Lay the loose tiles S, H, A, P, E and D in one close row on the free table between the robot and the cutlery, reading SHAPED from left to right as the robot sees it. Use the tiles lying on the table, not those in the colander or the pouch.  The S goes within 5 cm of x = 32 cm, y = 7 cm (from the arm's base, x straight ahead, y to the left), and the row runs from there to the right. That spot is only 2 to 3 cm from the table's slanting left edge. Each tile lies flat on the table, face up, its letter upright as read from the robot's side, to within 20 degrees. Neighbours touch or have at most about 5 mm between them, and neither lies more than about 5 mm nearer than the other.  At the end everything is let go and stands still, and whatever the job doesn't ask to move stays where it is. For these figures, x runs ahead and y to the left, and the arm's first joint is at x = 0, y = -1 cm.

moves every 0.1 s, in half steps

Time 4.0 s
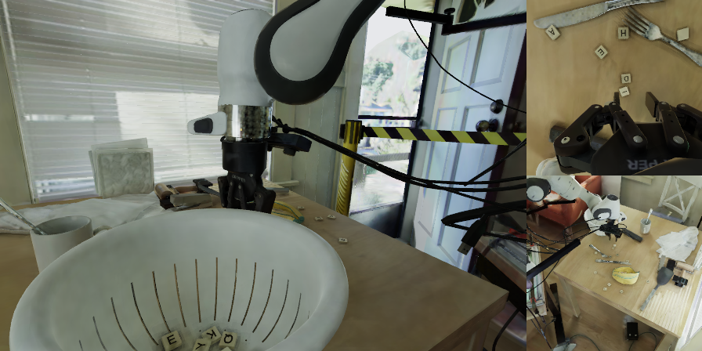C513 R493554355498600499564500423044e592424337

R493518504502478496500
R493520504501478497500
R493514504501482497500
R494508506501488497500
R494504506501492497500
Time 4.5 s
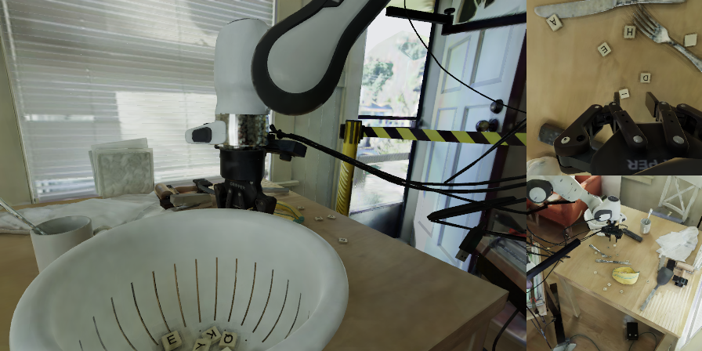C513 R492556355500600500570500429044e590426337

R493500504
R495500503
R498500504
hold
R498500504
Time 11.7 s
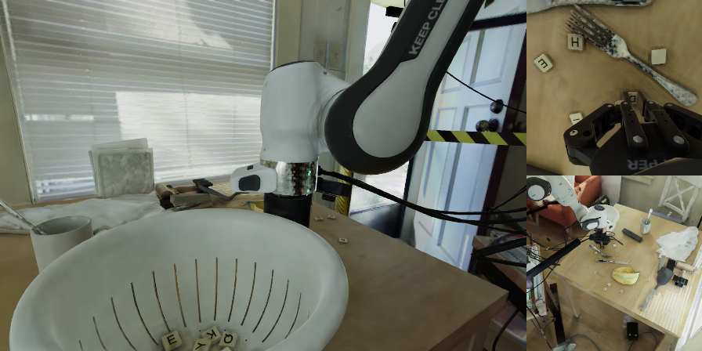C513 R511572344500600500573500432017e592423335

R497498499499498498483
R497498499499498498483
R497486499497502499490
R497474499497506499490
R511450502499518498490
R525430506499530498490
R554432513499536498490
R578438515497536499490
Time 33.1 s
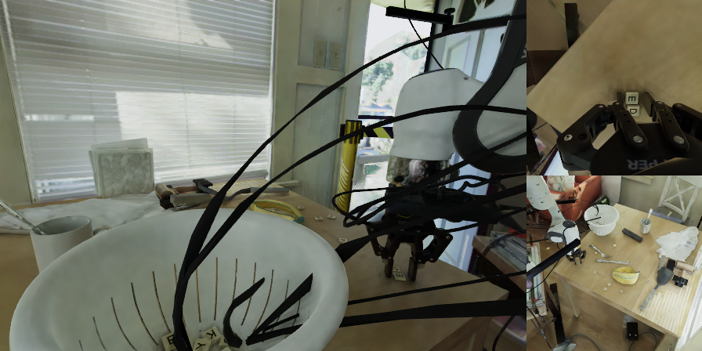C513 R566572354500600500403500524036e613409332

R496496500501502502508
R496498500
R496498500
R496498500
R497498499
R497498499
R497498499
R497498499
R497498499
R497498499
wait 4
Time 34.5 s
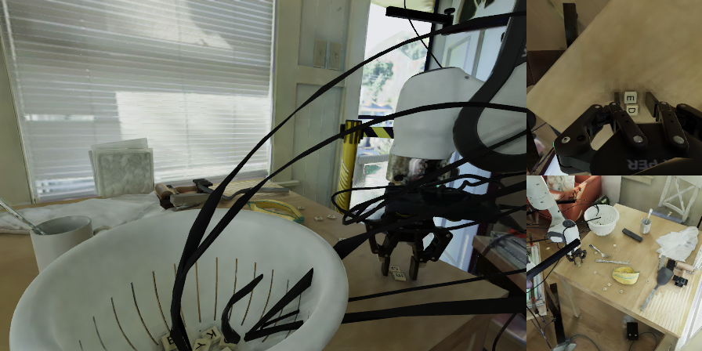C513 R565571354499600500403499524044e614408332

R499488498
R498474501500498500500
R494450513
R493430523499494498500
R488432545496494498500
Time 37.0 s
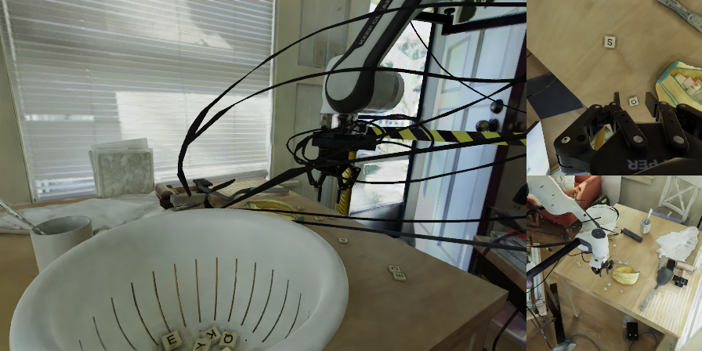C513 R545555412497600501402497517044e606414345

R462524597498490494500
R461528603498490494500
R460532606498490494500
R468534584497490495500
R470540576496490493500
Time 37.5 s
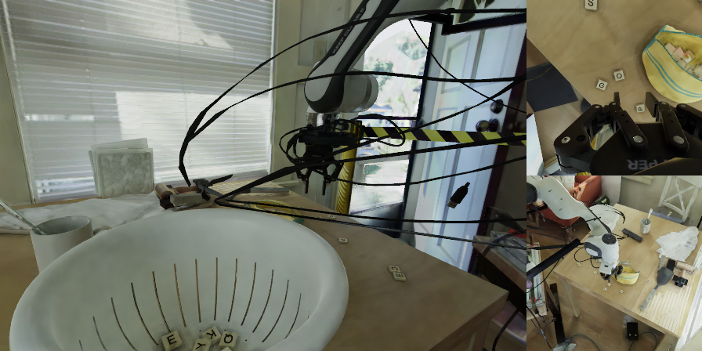C513 R540555428497600502401497515044e600420351

R471544573496490493500
R471548570496488493500
R473554567497488495500
R479560553497488495500
R483562544497488495500
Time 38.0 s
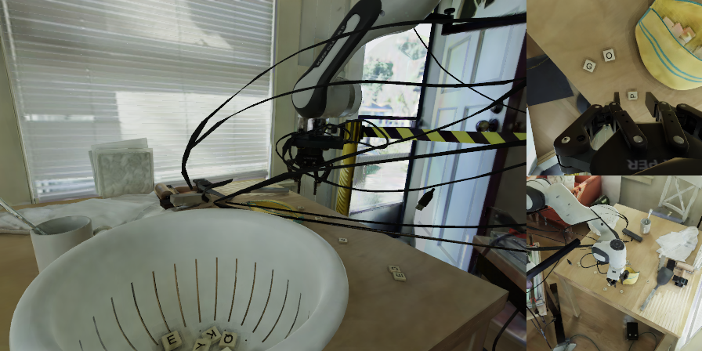C513 R536558437498600502401497512044e595427356

R487562532495488496500
R491562523495488496500
R494558516495490496500
R496554512495490496500
R495550515495492496500
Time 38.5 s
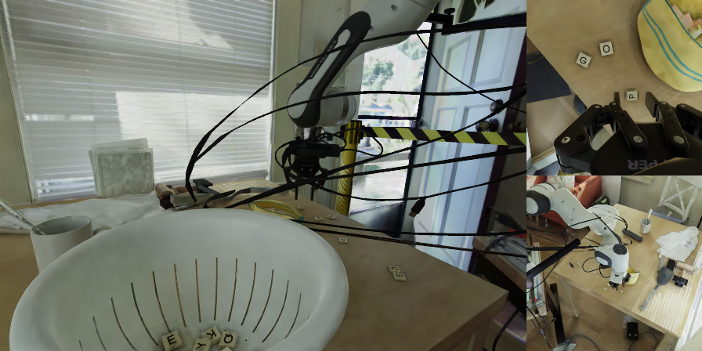C513 R534564440498600502400498508044e592432359

R496548517496494498500
R495546518496494498500
R497546518496494498500
R496544517496494498500
R496542517498494497500
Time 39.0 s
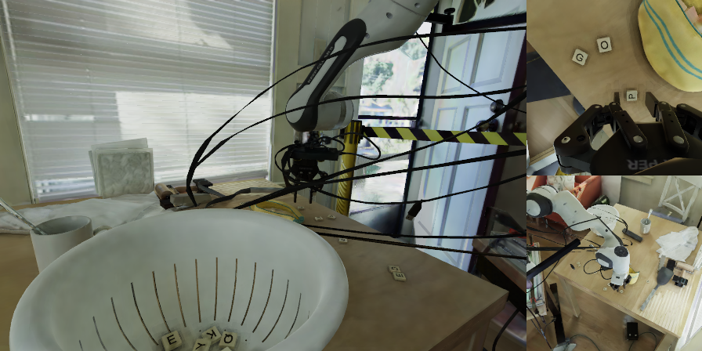C513 R534566441498600501400498507044e591434361

R496540517498494497500
R495538515496494498500
R497538514496496498500
R499536513496496498500
R500536512496496498500
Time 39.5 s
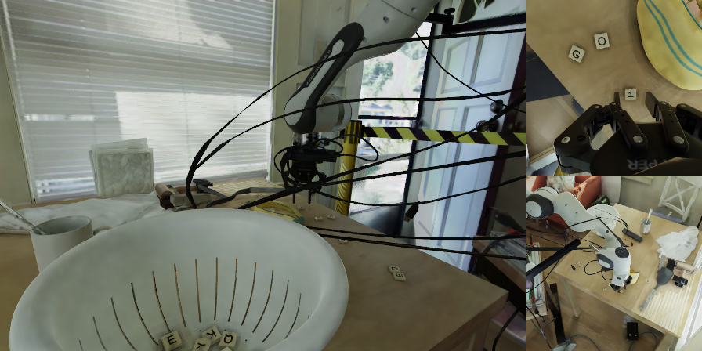C513 R533567443498600502400498507044e590435361

R501534509496494498500
R500534507496494498500
R500532507496494498500
R500532507496494498500
R502532506496496498500
R502532506496496498500
R502532506496496498500
R502532506496496498500
R503532508496494498500
R503530508496496498500
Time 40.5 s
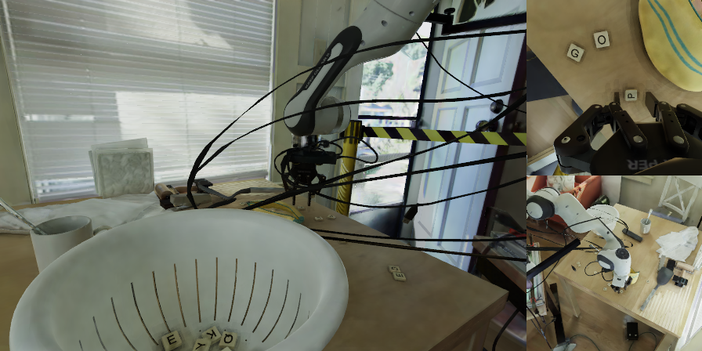C513 R533570443499600501400499506044e590437362

R502522506
R498512504
R497506499
R497506499
R499506498
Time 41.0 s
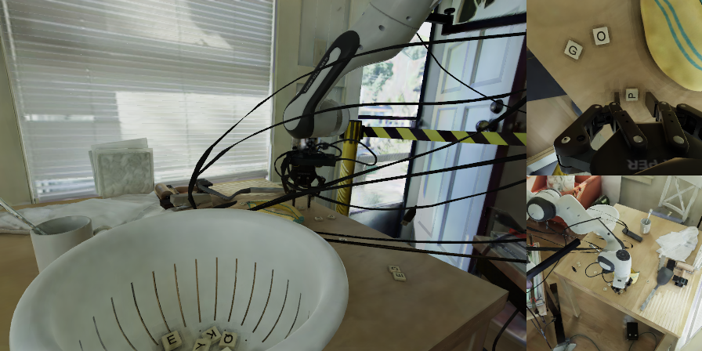C513 R533571444499600501400499506044e589438363

R502506499
R502506499
R502506499
R502506499
R502506499
R500506500
R500506500
R500504500
hold
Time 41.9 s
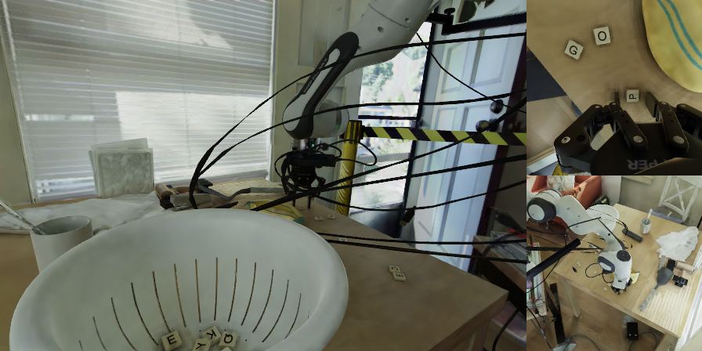C513 R533571444499600500400499506044e589439364

hold
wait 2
R500500500500500500460
R500500500500500500460
R500500500500500500460
R500500500500500500470
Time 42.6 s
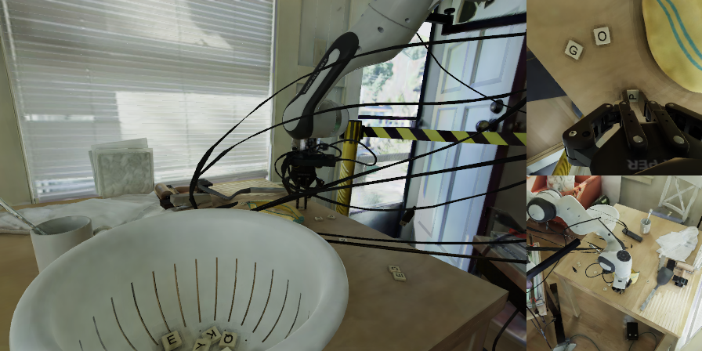C513 R533572444499600500400499505019e589439364

R500500500500500500480
R500500500500500500483
R500500500500500500483
R500500500500500500483
R500488500500494500490
R500474500500490500490
R504452488500474500490
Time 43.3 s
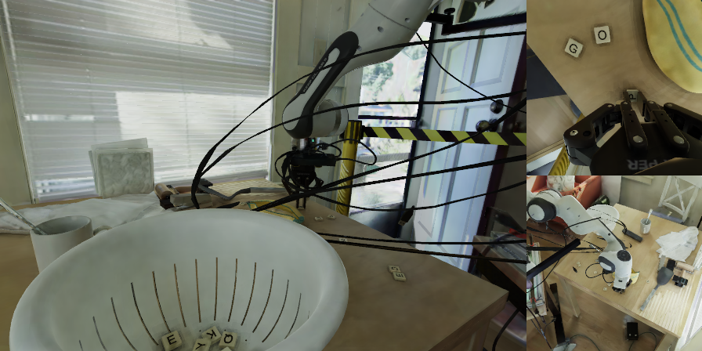C513 R533571444499600500400499502017e589438363

R508432476502460499490
R519426452501450497490
R531428429501446497490
R540442406501444497490
R547456395501444497490
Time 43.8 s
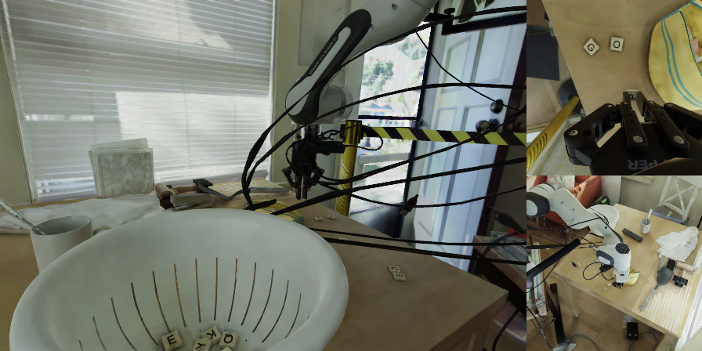C513 R533562437499600499404499472017e594431360

R549468391502442499490
R549476391503442501490
R550482392504442500490
R550484395506442501490
R548484396506442501490
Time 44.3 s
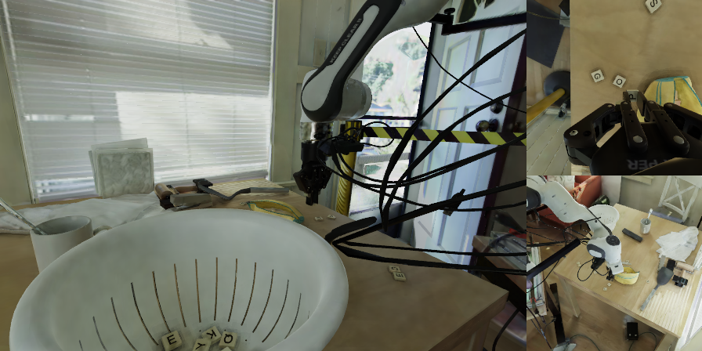C513 R538560420500600498420499440017e600422355

R548482396504442502490
R547482399504442502490
R547480399505442504490
R546482400505442504490
R546482400505442504490
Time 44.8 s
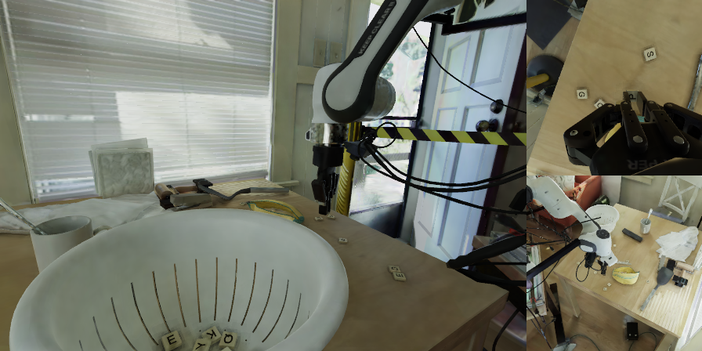C513 R543560404501600497446498416017e607415350

R546482400505442504490
R544482401505440504490
R544482401505440504490
R544482401505442504490
R542482402505442504490
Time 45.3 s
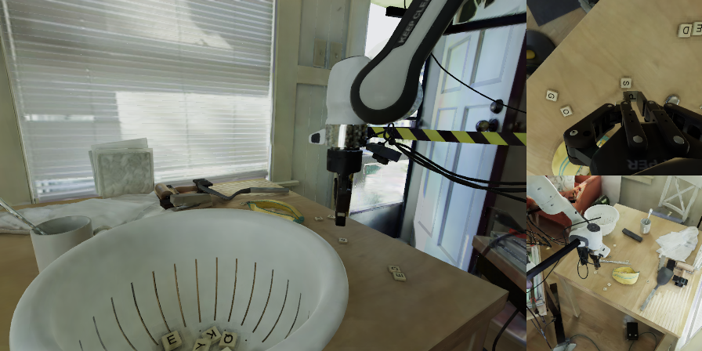C513 R547560388502600497477498403017e612411346

R542482402505442504490
R542482405504442507490
R542482405504440507490
R542484405504440507490
R542484405504442507490
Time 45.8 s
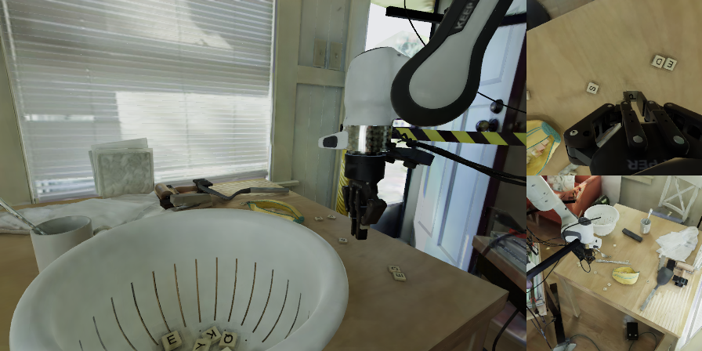C513 R552560370502600498516497401017e619407341

R542486405503442505490
R540486406503442505490
R539492412504440507490
R536496418503440508490
R533502429503442508490
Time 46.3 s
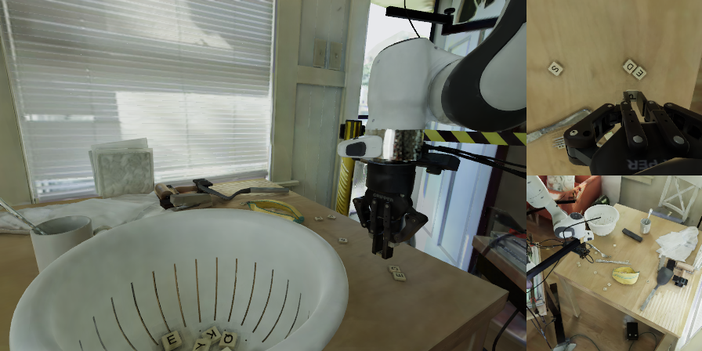C513 R557561354503600498550497414017e622405337

R530506439503442508490
R526510451502442506490
R522514460502440506490
R516518473502440506490
R513524483503442505490
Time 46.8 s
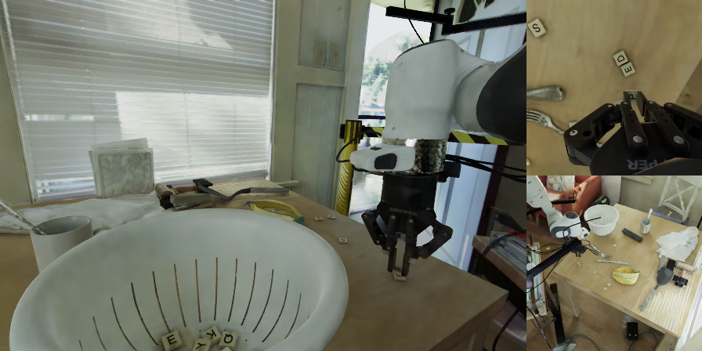C513 R560564347502600498575497434017e622405335

R510526489503442505490
R509524492503442505490
R508522495502446506490
R509518499500450504490
R511516502500462504490
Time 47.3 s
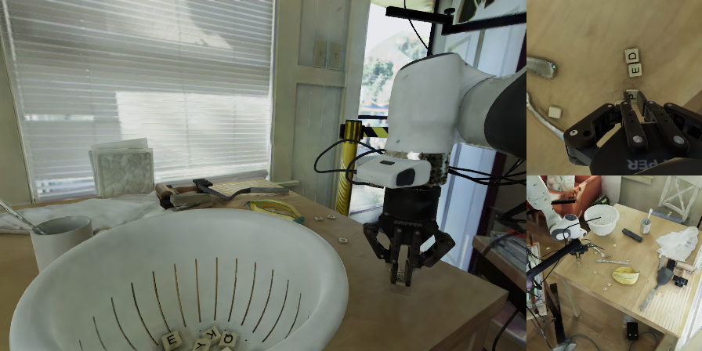C513 R561568346503600499594497465017e617407337

R510512505500470504490
R509510504502480506490
R509508504502488506490
R510506501503492505490
R511506502502494503490
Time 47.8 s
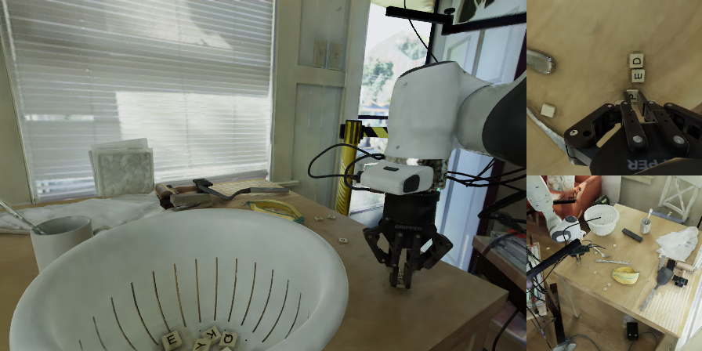C513 R562570347502600499597497474017e615408338

R511504502502496503490
R510502505502498506490
R510500505502496506490
R511498507502496506490
R513498506502496506490
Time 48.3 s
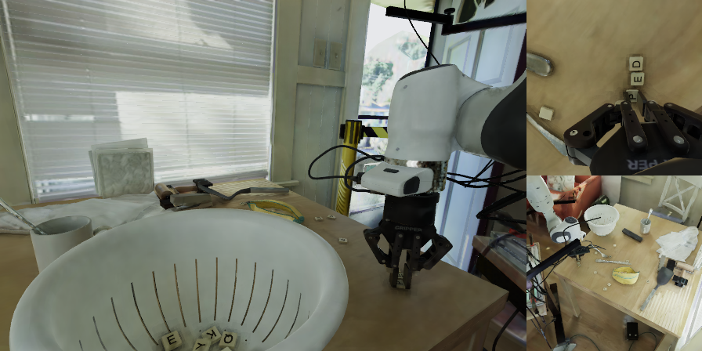C513 R562571348502600499597497475017e615408339

R512498504
R513498501
R513498501
R511496502
R511496502
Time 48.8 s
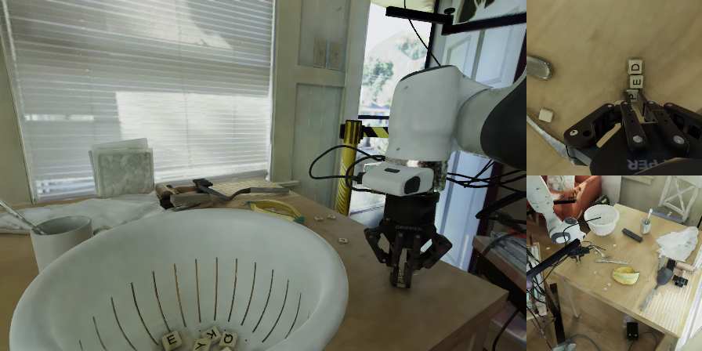C513 R563571349502600499597498475017e615408339

R511496502
R510496501
R509496499
R510496496
R510496496
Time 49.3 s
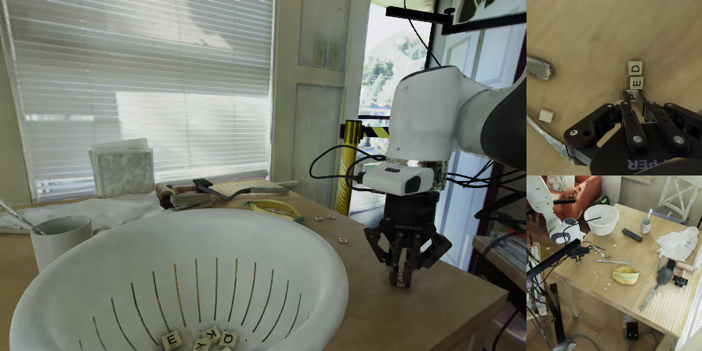C513 R563571349502600499597498475017e615408339

R511496498
R507496500
R507494500
R506494501
R506494501
R506494501
R506494501
R506494498
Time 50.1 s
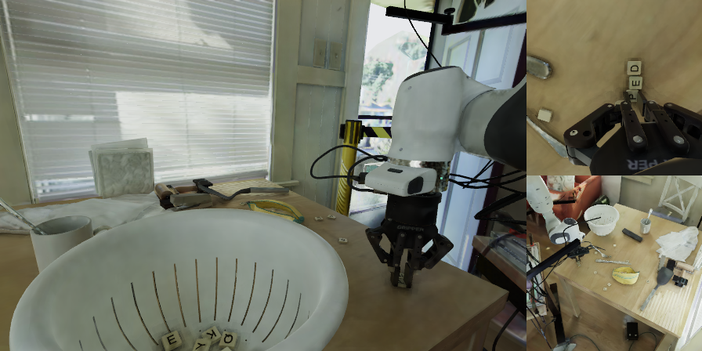C513 R563571349501600499597499476017e615408339

R507494500
R504494500
R504494500
R504494500
R504494500
R504494500
R504494500
R504494500
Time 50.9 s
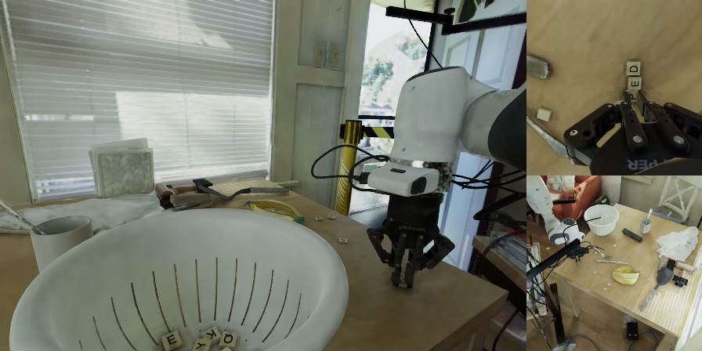C513 R564572349500600499597500477017e615408339

R504494500
R501494497
R499496498
R496496498
R496498498
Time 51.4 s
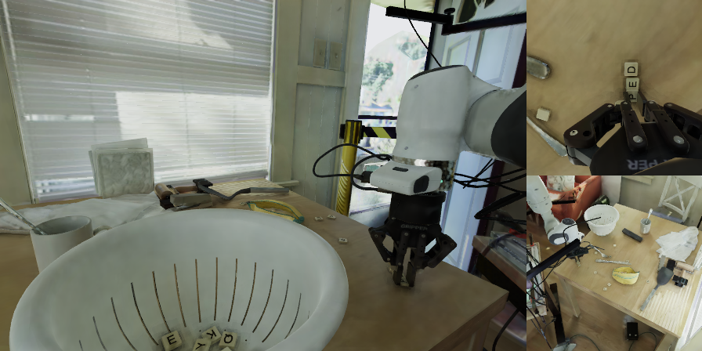C513 R564571349500600499597500477017e616408339

R496498498
R496498498502502499527
R496498498502502499527
R496498498500502500527
R497498495500502500518
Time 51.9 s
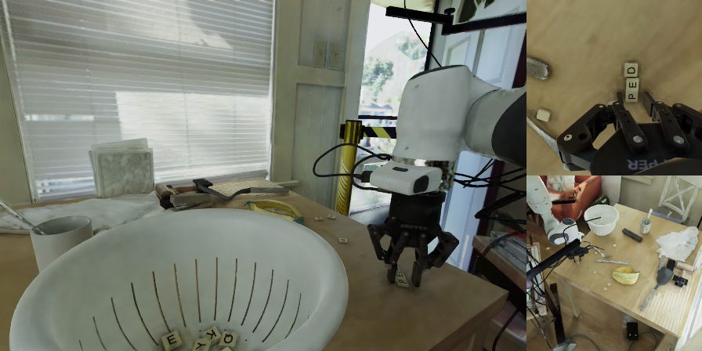C513 R565571349500600500597500477040e616408339

R497498495500502500508
R497498495
R497498495
R497498495
R497498495
R497498495
R498500497
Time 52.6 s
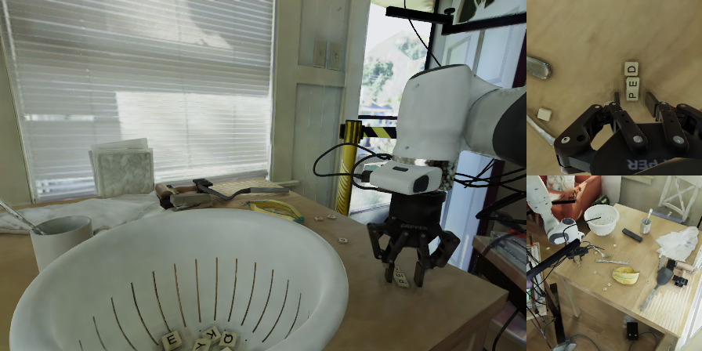C513 R564571349500600500597500476044e616408339

hold
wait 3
R500488500
R498476501
R488452507
R480434513
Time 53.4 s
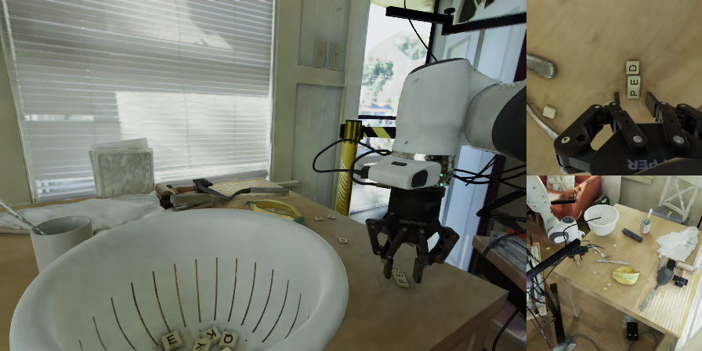C513 R563568349500600500597500475044e619407338

R458432527499500498486
R437440540499498498486
R429454545499498498490
R421474550
R416490551
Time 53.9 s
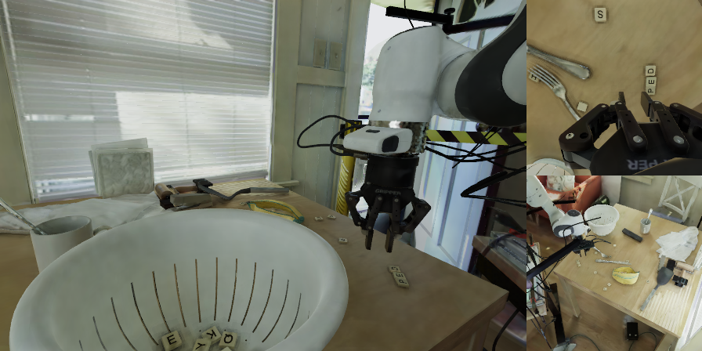C513 R553557356498600502596502474030e625404337

R411502554497498495500
R431514541496496493500
R430522542494496494500
R425524545494496494500
R413524550495498496500
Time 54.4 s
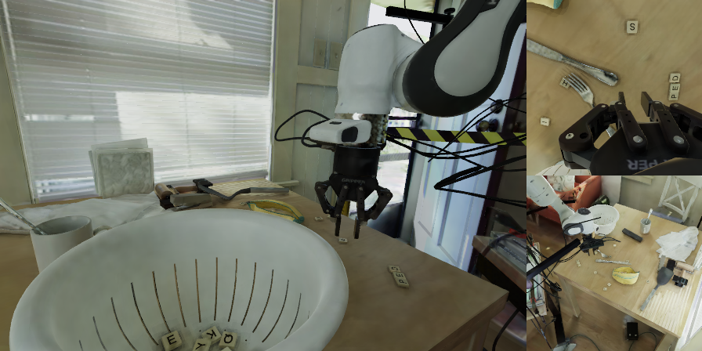C513 R542555362498600501597502474030e620406339

R429524540497498495500
R425524543497498495500
R423526546497498495500
R413524553495496496500
R431524544495496496500
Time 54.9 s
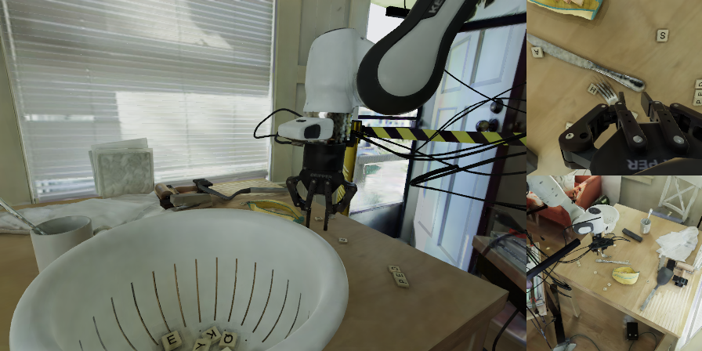C513 R528555371498600502596502473030e611411343

R427528546494496494500
R423528546494498494500
R412528551495498496500
R429528540495498496500
R427530542495496496500
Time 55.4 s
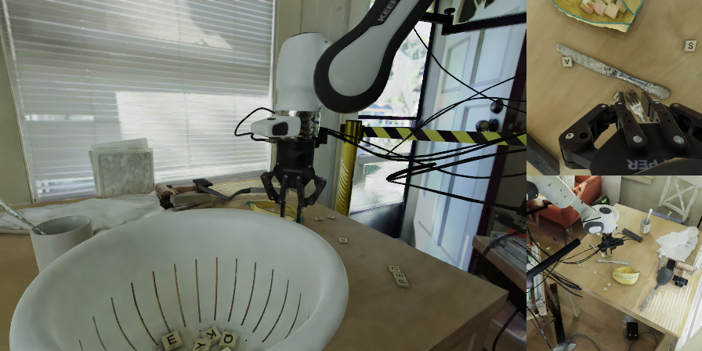C513 R516554378498600502596502473030e604416347

R424532544494496494500
R418530547494496494500
R412532551495498496500
R408538553493498497500
R412544551493498497500
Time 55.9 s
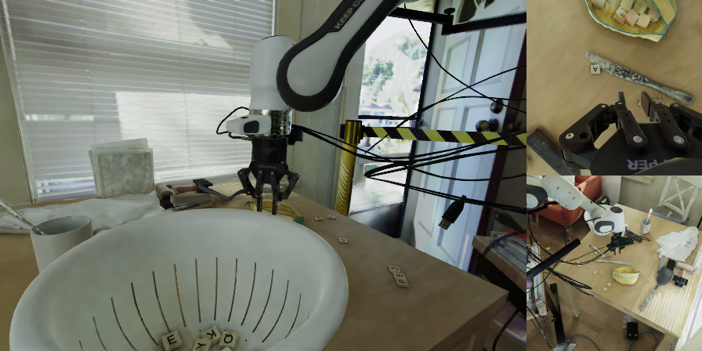C513 R503554386499600503596502473030e596423350

R418550547493498497500
R440548533493498497500
R451552527493498497500
R457552522492498495500
R466546517492498495500
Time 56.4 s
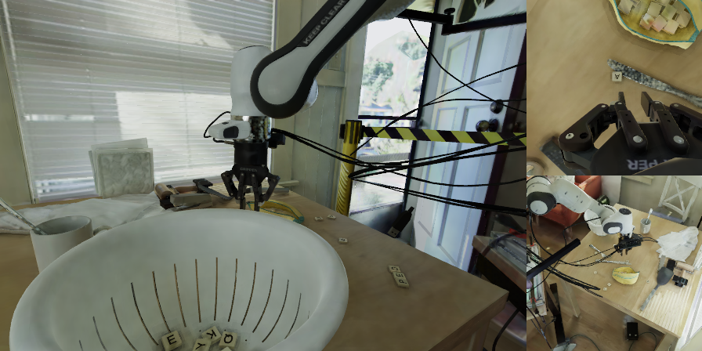C513 R494557391499600503596501472030e590431353

R470550516493498497500
R474552514493496497500
R480550513493496497500
R483550511493498497500
R486550509493498497500
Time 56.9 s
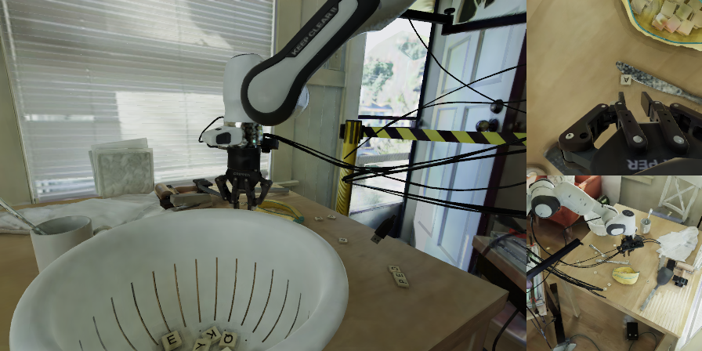C513 R490560393499600503596501472030e587435355

R490550506493498497500
R493550504493498497500
R495552503493498497500
R496546505493498497500
R496540505494498499500
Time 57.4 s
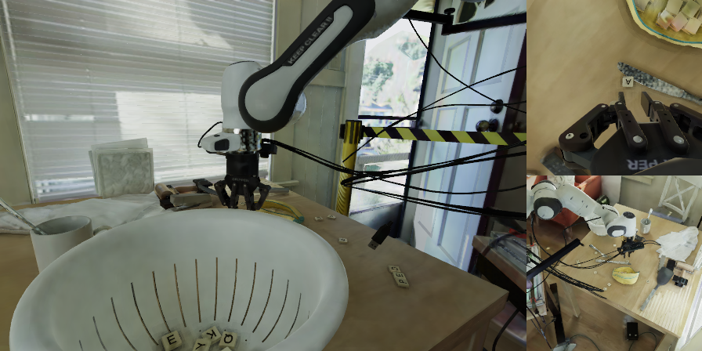C513 R490563393500600502596500472030e585438355

R494536506494498499500
R495534503494498499500
R495532503494498499500
R495534503494498499500
R495534503494498499500
R495534503494498499500
R496534505494498499500
R498534504494498499500
R497530502
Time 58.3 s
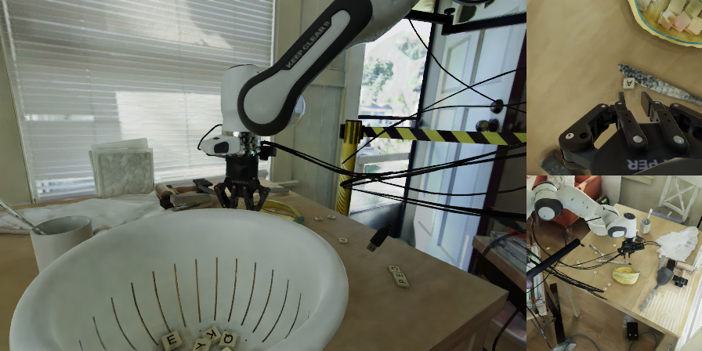C513 R489565394500600502596500472030e585439356

R497524502
R496520500
R496518500
R496518500
R498518501
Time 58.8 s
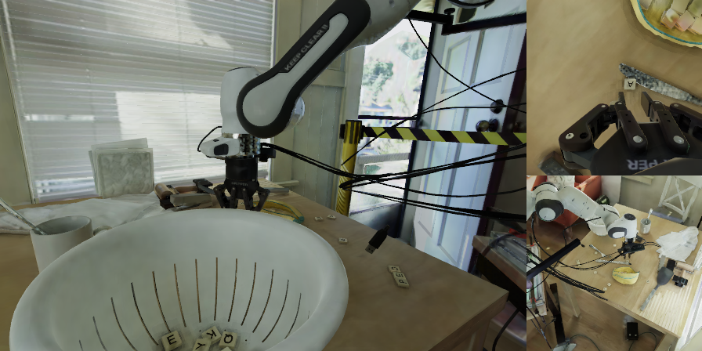C513 R489566394500600501596500472030e584440356

R498514501
R499512498
R499512498
R499512498
R499512498
R499512498
R499510498
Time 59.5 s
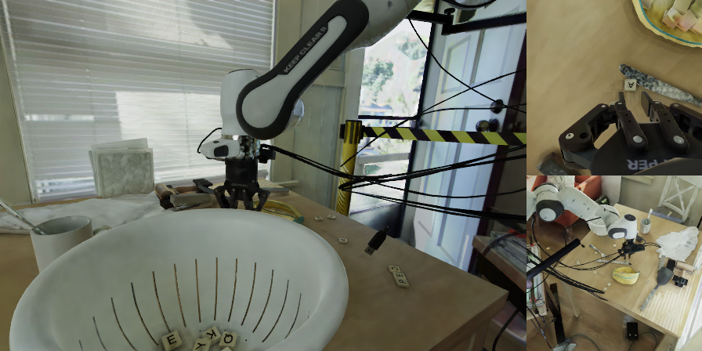C513 R489567394500600501596500473030e584440356

R499508498
R499504498
hold
hold
hold
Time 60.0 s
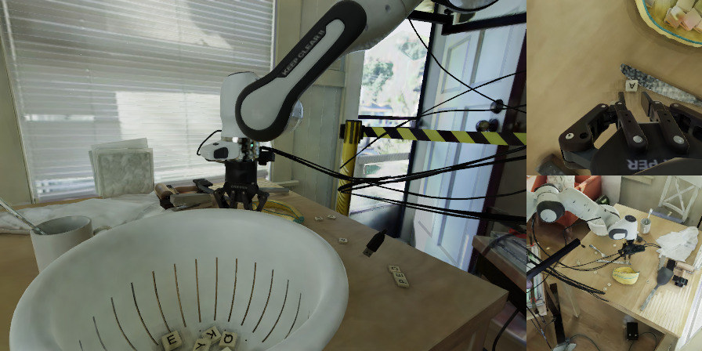C513 R489568394500600500596500473030e584441357

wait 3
R500502500
R500506500500504500500
R500508500
R499510498
R498512501
R498514501
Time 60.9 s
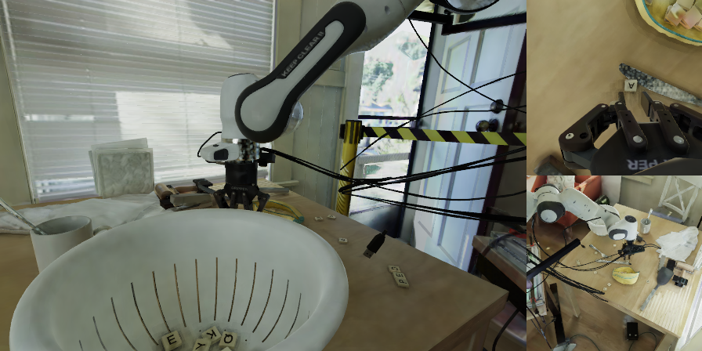C513 R489569394501600499596499473030e583442357

R497514502
R496514505
R494512506
R495510508
R495508508
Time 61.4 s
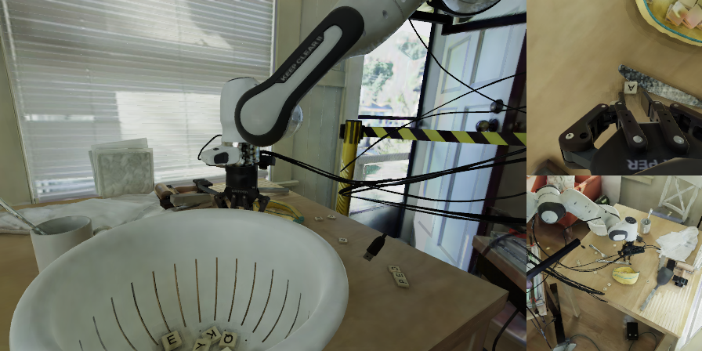C513 R490571394502600499596498472030e583443357

R495508508
R494506506
R494504506
R494504506
R493504504
R495504503
R495504503
R497502502
R497502502
R497502502
R497502502
R497502502
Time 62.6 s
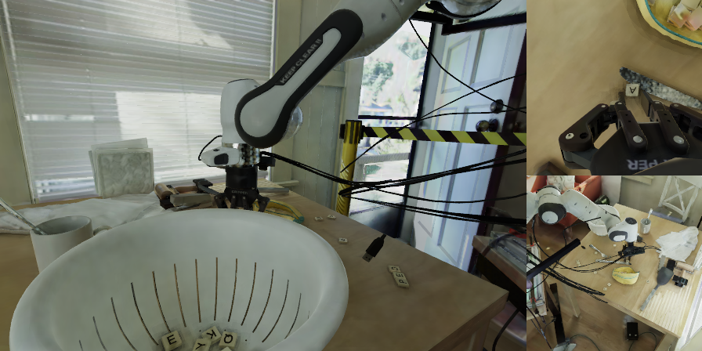C513 R489571395501600499596499472030e583444358

hold
hold
hold
hold
hold
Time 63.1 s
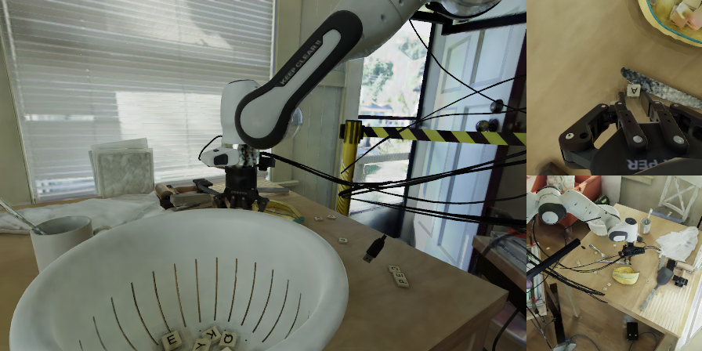C513 R489572395500600499596500471030e583444358

R503498501500502500470
R503498501500502500470
R503498501500500500474
R503500501500500500483
R503500501500500500483
R503500501500500500483
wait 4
R503486498500504500490
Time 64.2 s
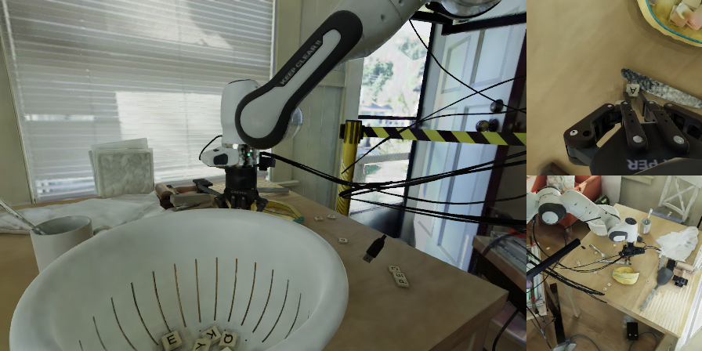C513 R489572395500600499595500470017e583443358

R503472498500508500490
R517448489500522500490
R529424479499534498490
R555422460501538497490
R580430443500536496490
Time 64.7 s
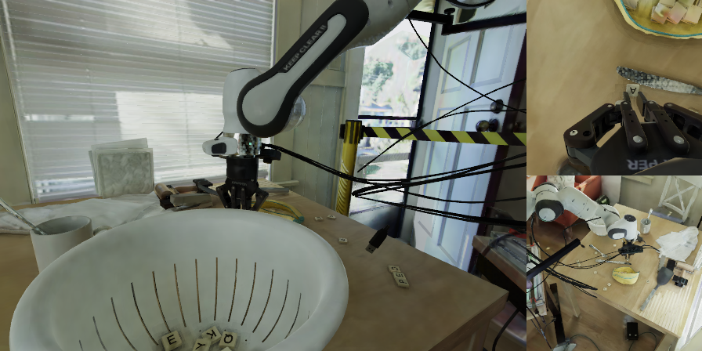C513 R490565394499600500589501455017e585439356

R598442431500534496490
R581458444501524497490
R586470445499524498490
R590478443499526498490
R596482439500528500490
